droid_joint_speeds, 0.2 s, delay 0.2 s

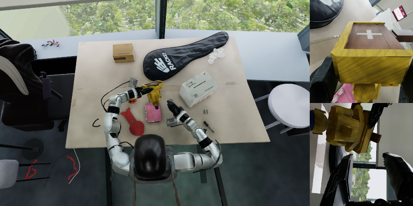R joints -6 -58 7 -31 -32 -7 11, 302 -105 160, 77 62 -14, 12 8 99, 39. L joints -77 34 -37 52 -82 52 -32, 413 0 137, 38 -88 -27, -50 -44 74, 62. Camera 3 -15 1039, 33 -2 -94, -6 -100 0

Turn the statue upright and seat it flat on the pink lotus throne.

[-0.18, -0.20, 0.12, -0.05, -0.49, -0.06, 0.11, 0.51, 0.00, 0.00, 0.00, 0.00, 0.00, 0.00, 0.01, 0.74]
